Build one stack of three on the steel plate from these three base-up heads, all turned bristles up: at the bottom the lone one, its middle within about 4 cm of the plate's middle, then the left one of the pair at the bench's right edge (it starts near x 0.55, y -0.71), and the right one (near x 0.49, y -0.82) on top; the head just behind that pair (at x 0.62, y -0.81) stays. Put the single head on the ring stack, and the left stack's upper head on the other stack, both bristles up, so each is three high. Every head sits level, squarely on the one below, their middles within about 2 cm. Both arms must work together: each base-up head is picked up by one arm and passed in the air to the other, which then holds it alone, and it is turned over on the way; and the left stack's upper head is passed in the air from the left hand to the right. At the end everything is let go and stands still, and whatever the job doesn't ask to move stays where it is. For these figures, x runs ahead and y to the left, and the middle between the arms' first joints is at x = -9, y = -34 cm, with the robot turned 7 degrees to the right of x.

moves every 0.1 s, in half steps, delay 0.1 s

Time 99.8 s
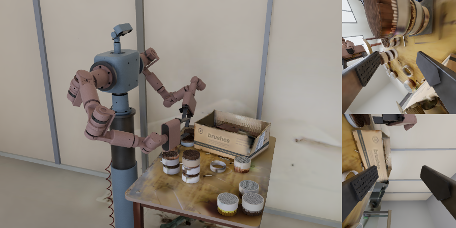C520 R523665656561499579500400499081e420630558 L522691726480571432535570563068e495680807

L540582577561510468500
L550584563562508465500
L555574546554506468500
L552564532545504471500
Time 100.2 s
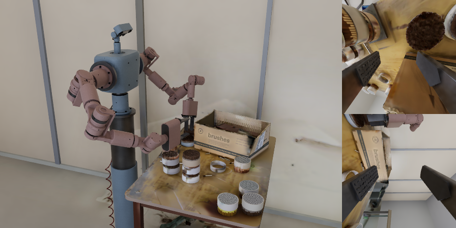C520 R523665656561499579500400499081e420630558 L530709741497596472551526582068e503675808

L537544521531502480500
L524528513519502487500
L510512505509500495500
hold
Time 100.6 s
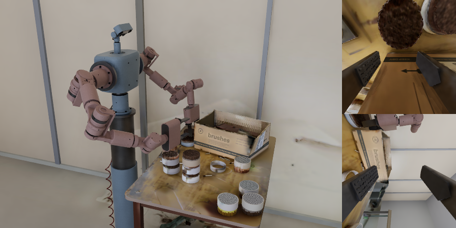C520 R523665656561499579500400499081e420630558 L537718746509599493554501584068e506673806

hold
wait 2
L502518499
L504536501
L503554501
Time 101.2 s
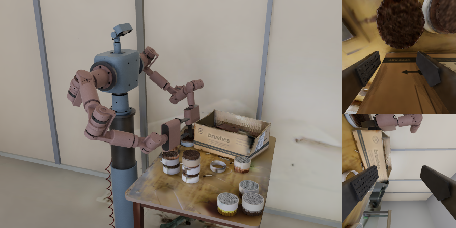C520 R523665656561499579500400499081e420630558 L537720745509599493554501584068e505674806

L503566501
L490546508
L479522512498500501500
L466510512493500505500
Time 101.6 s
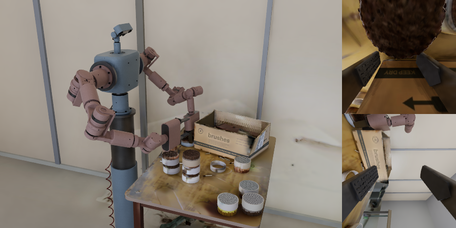C520 R523665656561499579500400499081e420630558 L537730746510599493554501584068e501677809

L455506512490500508500
L445506518491500512500
L438508524492500513500
L441506530495500515500
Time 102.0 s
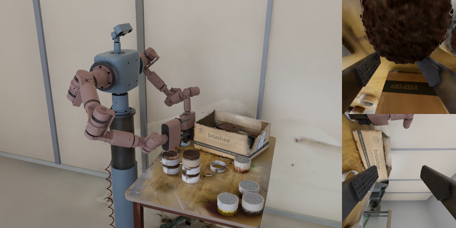C520 R523665656561499579500400499081e420630558 L527731748504599486554510584068e495681815

L444506533497500516500
L460506525498500511500e476510515
L474504516501502508500e482508504
L479502512503502508500
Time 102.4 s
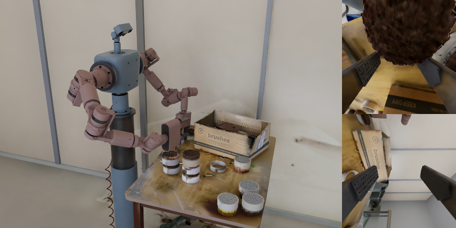C520 R523665656561499579500400499081e420630558 L517732754494599484553517583068e490683820

L481502511503502508500
L489484506
L498466501
L501440504496498506500
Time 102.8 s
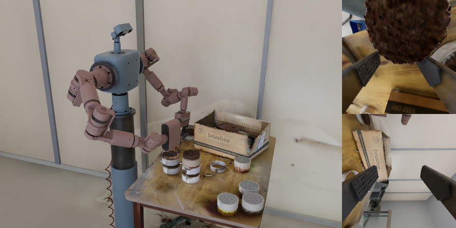C520 R523665656561499579500400499081e420630558 L514731756490599486553517583068e490683820

L498422513493496511500
L485428541486492526500
L470438566481488541500
L464444583475484549500
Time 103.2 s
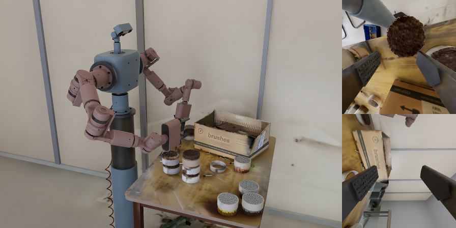C520 R523665656561499579500400499081e420630558 L512716761476595478546531583068e494681821

L459448587469482551500
L460476572458476543500
L461506552447470530500e386512610
L461536535443466518500e352514597
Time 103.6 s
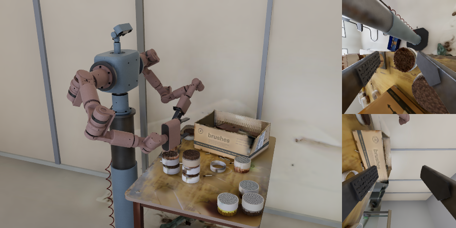C520 R523665656561499579500400499081e420630558 L503708776453572449520565573068e484681836

L466554523442464510500
L467566508442462504500
L470572498442462499500
L473568495451466500500
